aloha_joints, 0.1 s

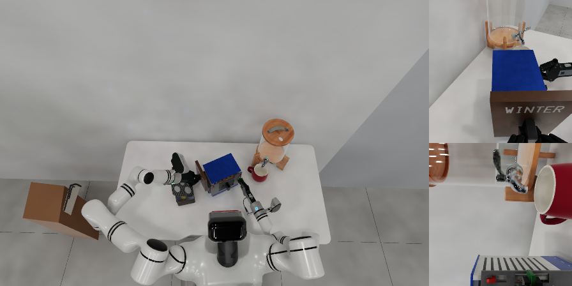R joints 8 112 -159 -48 64 -58 70, 406 -108 112, 91 40 -10, -9 -4 -99, 8. L joints -38 -67 126 91 -102 -47 41, 391 117 215, 26 -60 -76, -92 -40 0, 14. Camera -93 44 1396, 50 -1 -87, -3 -100 0
[-0.659, -1.165, 2.207, 1.581, -1.777, -0.813, 0.717, 0.22, 0.143, 1.961, -2.769, -0.842, 1.120, -1.014, 1.227, 0.13]

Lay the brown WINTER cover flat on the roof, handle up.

[-0.653, -1.149, 2.206, 1.602, -1.780, -0.811, 0.665, 0.00, 0.145, 1.962, -2.773, -0.835, 1.122, -1.019, 1.232, 0.41]
